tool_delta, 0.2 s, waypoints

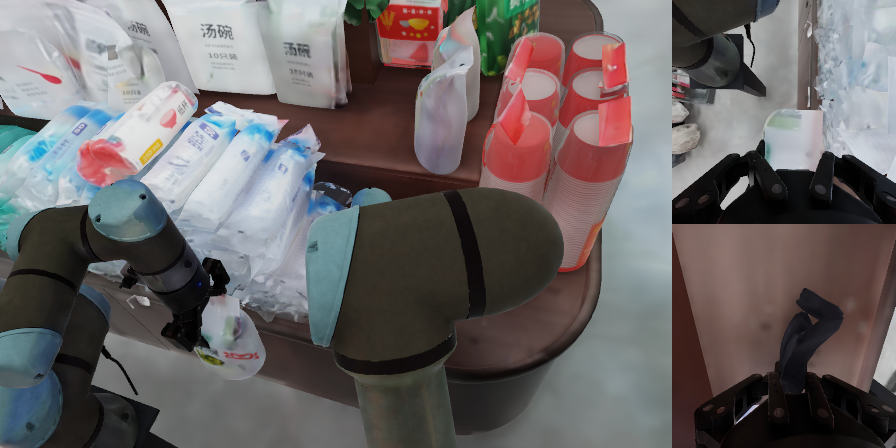R -99 947 559, -20 98 6, -33 -1 -94, 31. L -318 693 357, 0 100 0, 33 0 94, 72. Camera 980, -12 78 61, 99 16 0

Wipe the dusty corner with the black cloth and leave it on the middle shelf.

R498447501501500506469 L500500500500500500463
